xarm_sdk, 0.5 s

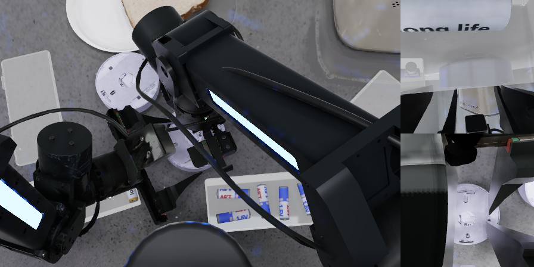R 373 0 51, -1 0 -100, 93 38 -1, 54. L 348 23 48, 41 -81 -42, 91 42 8, 83. Camera 158 -4 719, 30 0 -95, -2 -100 0
right.set_servo_cartesian([373.4, -0.1, 51.0, -179.4, -0.2, 112.3])
right.set_gripper_position(552)
left.set_servo_cartesian([348.2, 22.7, 47.9, 169.1, 64.4, 104.9])
left.set_gripper_position(848)

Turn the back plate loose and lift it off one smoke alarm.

right.set_servo_cartesian([373.6, 0.1, 51.0, -179.4, -0.2, 112.3])
right.set_gripper_position(440)
left.set_servo_cartesian([353.5, 25.0, 42.4, 169.1, 64.4, 104.9])
left.set_gripper_position(850)
